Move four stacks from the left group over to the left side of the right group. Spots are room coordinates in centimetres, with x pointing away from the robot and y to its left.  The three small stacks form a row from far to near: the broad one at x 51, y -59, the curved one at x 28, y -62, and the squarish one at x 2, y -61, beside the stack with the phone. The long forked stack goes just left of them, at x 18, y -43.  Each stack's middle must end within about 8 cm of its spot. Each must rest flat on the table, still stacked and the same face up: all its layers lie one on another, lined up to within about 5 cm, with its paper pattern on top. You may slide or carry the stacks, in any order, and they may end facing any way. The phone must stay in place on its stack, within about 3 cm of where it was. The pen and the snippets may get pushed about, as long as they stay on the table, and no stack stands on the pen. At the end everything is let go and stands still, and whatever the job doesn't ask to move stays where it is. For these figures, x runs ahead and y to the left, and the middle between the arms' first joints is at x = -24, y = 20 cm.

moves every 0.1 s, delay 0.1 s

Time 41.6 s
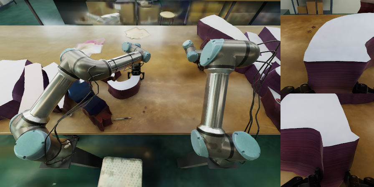C554 R649689453569572488482500402048 L489690402498567425400500503069

R519500513500505500490
R517500512500504500490
R516500511500504500490
R514499510501503500490
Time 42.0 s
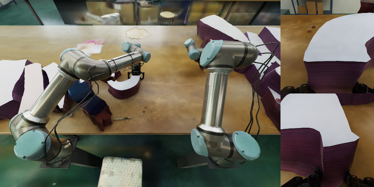C554 R653689456568572485478500402048 L489690402498567425400500503069

R513499509501503500490
R512499508
R511499508500503500490
R510500507
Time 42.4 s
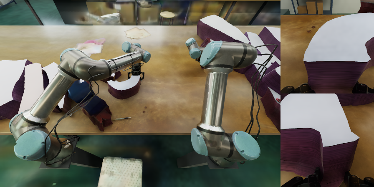C554 R657689458568572483476500403048 L489690402498567425400500503069

R509500507
R508500506500502500490
R507500505
R507500505
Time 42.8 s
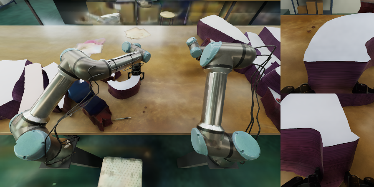C554 R659689460567572482474500403048 L489690402498567425400500503069

R506499504500502500490
R506499504
R505499504
R505500504
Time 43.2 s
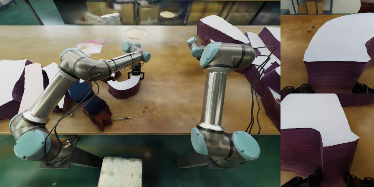C554 R660689460567571481473500404048 L489690402498567425400500503069

R504500503
R504500503501501500490
R504500503
R504499503
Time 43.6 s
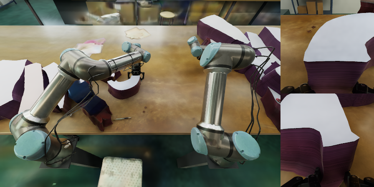C554 R661689461567571481472500404048 L489690402498567425400500503069

R504499503
R504499503500501500490
R504499503
R504500503
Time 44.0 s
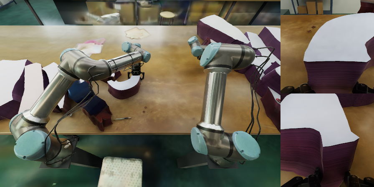C554 R662689462567571480472500404048 L489690402498567425400500503069

R503500503500501500490
R502500502
R502500502
hold
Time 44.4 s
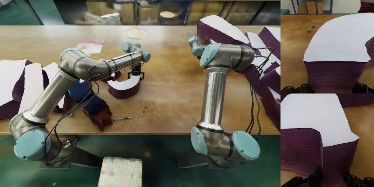C554 R663689462567571480471500404048 L489690402498567425400500503069

hold
hold
hold
hold
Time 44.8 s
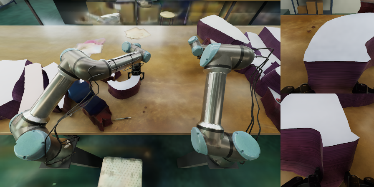C554 R663689462567571480471500404048 L489690402498567425400500503069

hold
R499499500500500501523 L505500502500495500490
R499499500500500501523 L511499505500490500490
R499499500500500500523 L517498507500485500490
R499499500500500500523 L516498507500486500490
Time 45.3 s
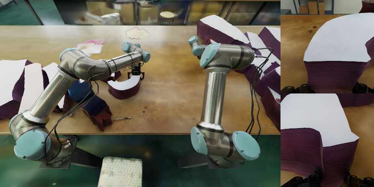C554 R663689462567572480471500404048 L490690403500567425400500500069

R499499500500500500523 L518498507500485500490
R500499500500500500508 L519498508500486500490
L521498508500485500490
L523498509500485500490
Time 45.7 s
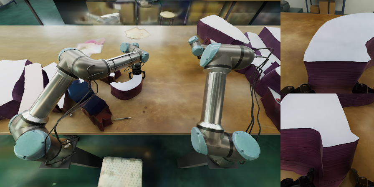C554 R663689462567572479471500404070 L494690404509567426401500488069

L520498508500487500490
R497495501 L519498508500488500490
R494490502 L518498507500490500490
R491485503 L517498507500490500490
